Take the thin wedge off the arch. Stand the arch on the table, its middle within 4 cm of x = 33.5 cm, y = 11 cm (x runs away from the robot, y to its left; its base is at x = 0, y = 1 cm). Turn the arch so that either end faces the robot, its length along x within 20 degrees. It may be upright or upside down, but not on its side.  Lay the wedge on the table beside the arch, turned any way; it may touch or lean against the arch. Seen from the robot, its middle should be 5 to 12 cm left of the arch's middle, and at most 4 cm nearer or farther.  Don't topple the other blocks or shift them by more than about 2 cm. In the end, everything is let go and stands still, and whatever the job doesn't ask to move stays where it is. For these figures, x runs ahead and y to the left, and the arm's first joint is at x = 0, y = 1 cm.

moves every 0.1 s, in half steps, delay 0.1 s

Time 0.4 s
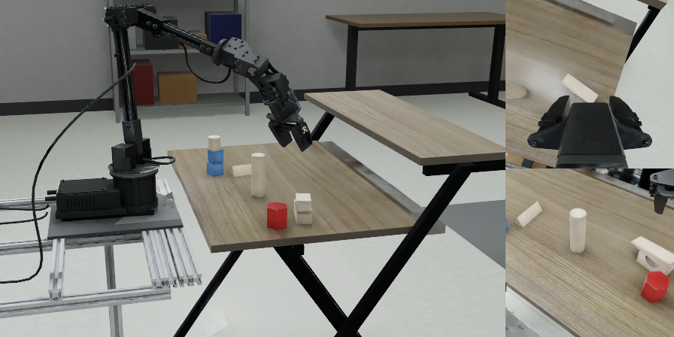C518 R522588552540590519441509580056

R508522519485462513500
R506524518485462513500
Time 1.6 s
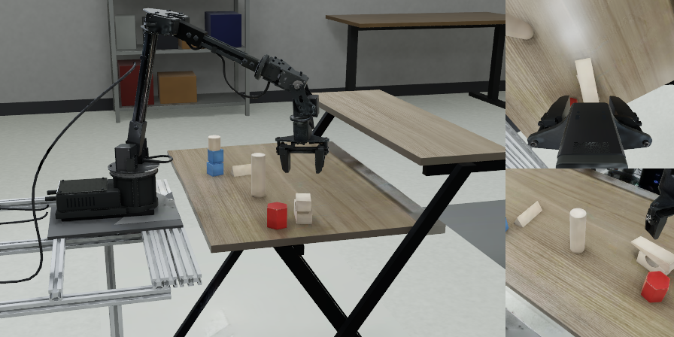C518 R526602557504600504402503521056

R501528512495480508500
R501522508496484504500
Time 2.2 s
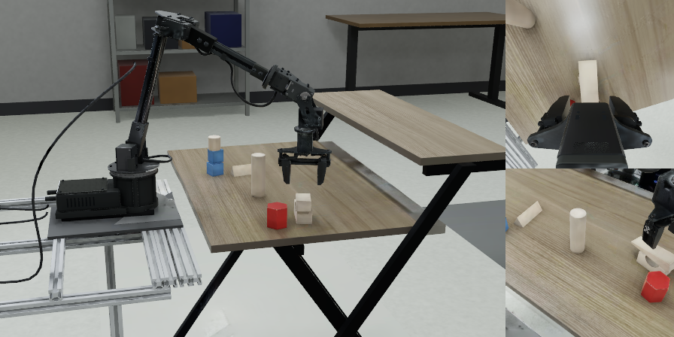C518 R526608558499600500401499511056

R499516506
R497516506500494502500
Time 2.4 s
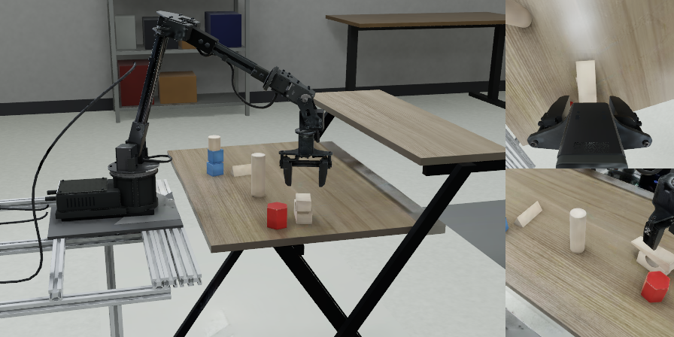C518 R527609558500600500401500511056

R495512506500494502500
R495508506500494502500
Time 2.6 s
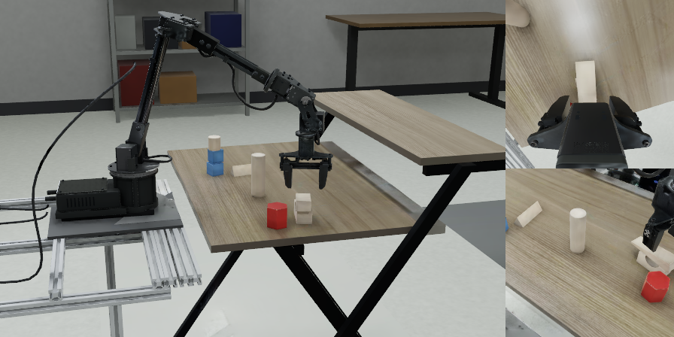C518 R527610558499600500401500511056

R497504506500494500500
R497504506
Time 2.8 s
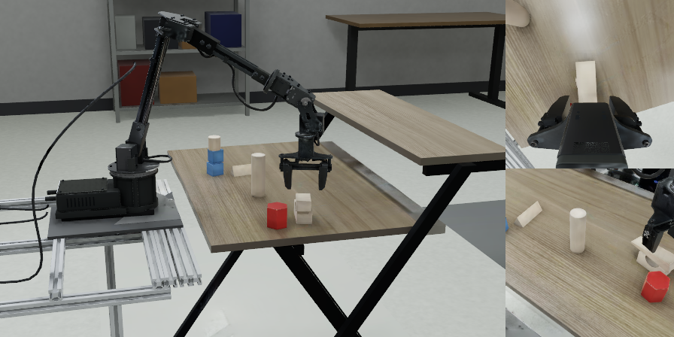C518 R527610558499600500401500511056

R497502506500494502500
R497504506500494502500
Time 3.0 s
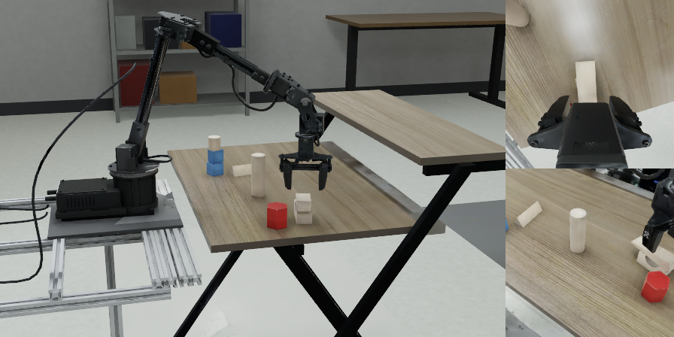C518 R527610558500600500401500510056

R497502506
R496502504
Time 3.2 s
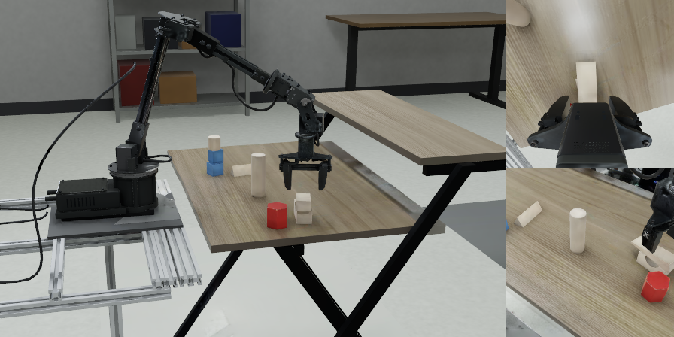C518 R527611558499600500400499509056

hold
hold
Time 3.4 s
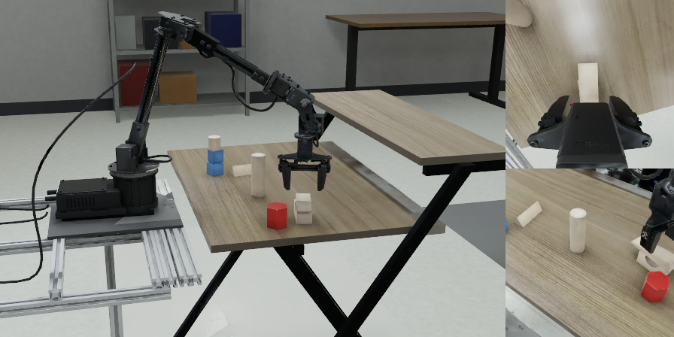C518 R526611558499600500400499509056

hold
R500510500
R500520500
R498522498
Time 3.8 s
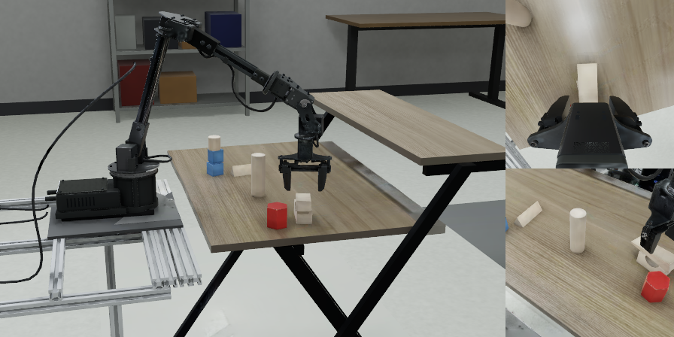C518 R526612558500600500400500508056

R498516500
R498514500
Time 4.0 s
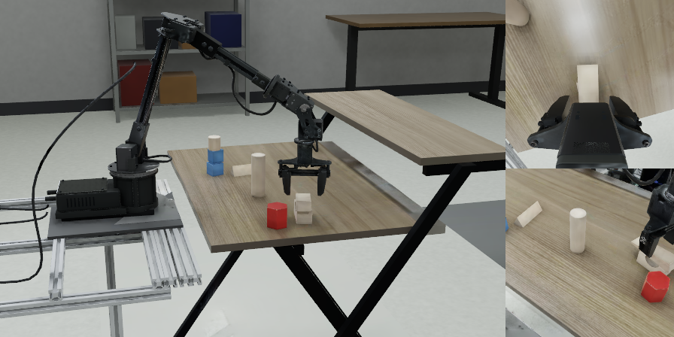C518 R526614558499600500400499508056

R498516498
R498518498
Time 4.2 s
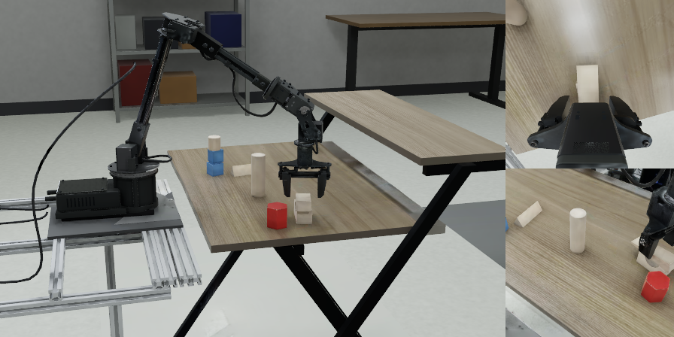C518 R526615558499600500400500508056

R498514498
R498510498
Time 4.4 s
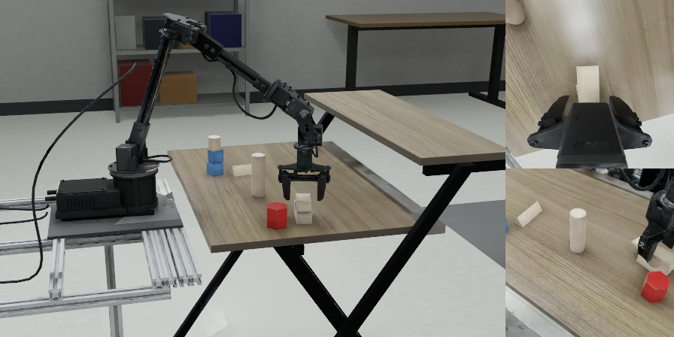C518 R526616558499600500400499508056

R498508498
R500506498500502500460
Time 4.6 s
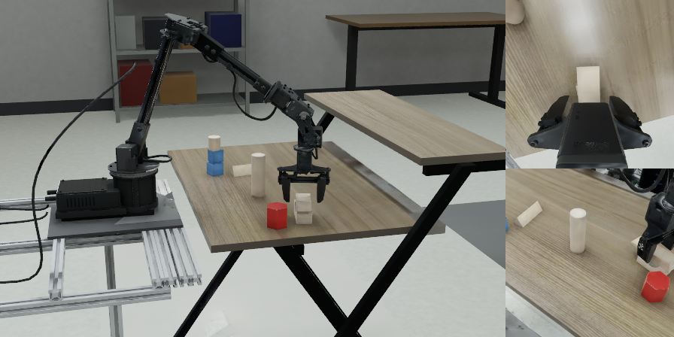C518 R526617558499600500400499508056

R500504498500502500460
R500502500500500500460
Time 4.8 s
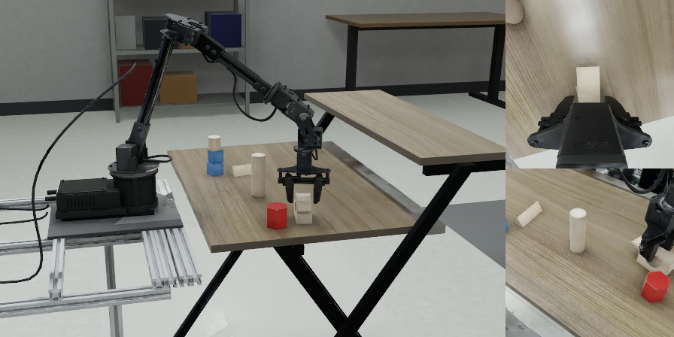C518 R526617558499600500400499508036

R500502498500500500473
R498502498500500502473
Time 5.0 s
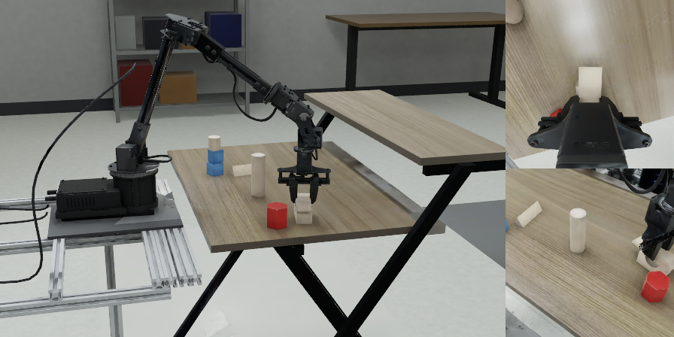C518 R526617558499600500400499508028

R500502498500502500473
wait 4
R500480500
R500458504
R503456530
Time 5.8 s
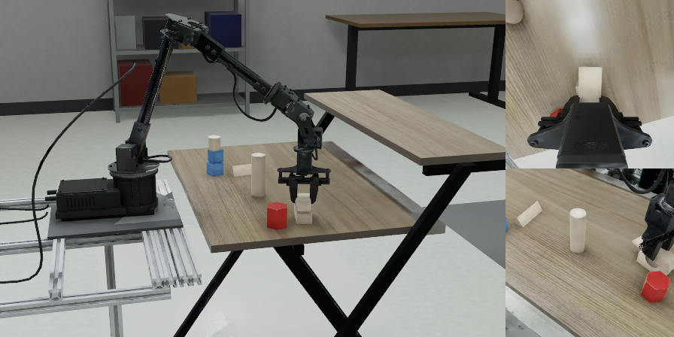C518 R525617558498600500400498508028

R507462558
R510468567
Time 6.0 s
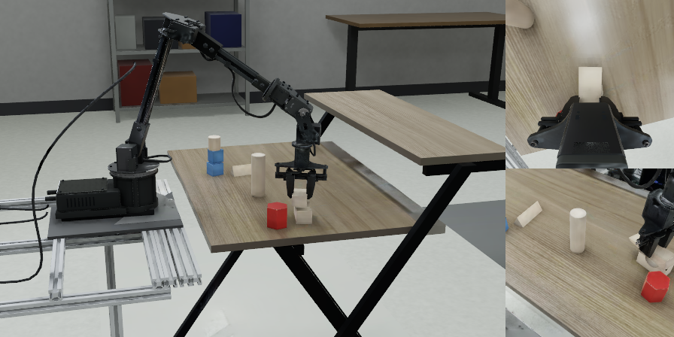C518 R525615561496600500400496508028

R508476572
R509482576
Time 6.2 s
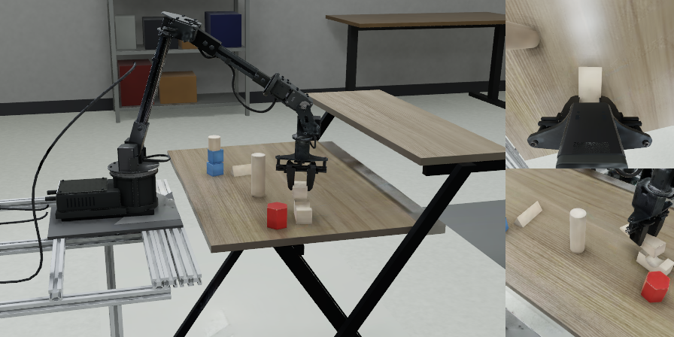C518 R525614568496600500400496508028

R507484580
R503486582
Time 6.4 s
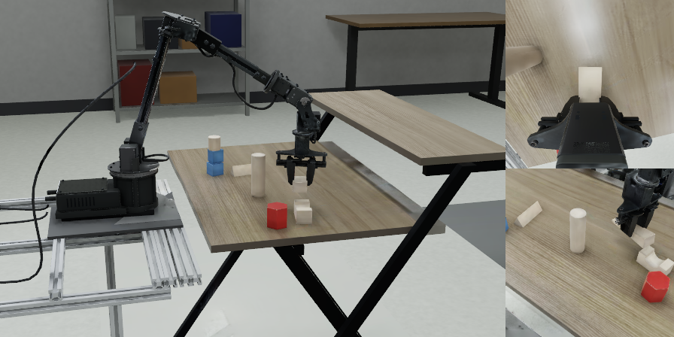C518 R526613574497600500400497508028

R501488582
R499488582
